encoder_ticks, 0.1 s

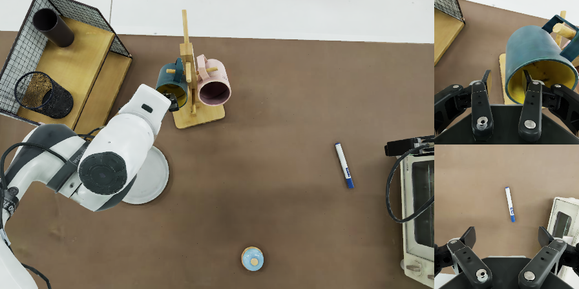R joints 6 -2 -4 -100 2 100 -2, 556 -364 304, 2 3 -100, 8 -100 -3, 88. L joints -11 13 -9 -115 29 161 -51, 695 177 174, 60 -4 -80, 13 -98 14, 43. Camera 483 30 864, 13 -1 -99, 2 -100 1
2120,2024,2004,906,2072,3181,2024,88,1928,2193,1944,737,2373,3880,1465,43

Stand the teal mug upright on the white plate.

2120,2024,2004,906,2072,3181,2024,88,1929,2188,1941,733,2374,3881,1463,44
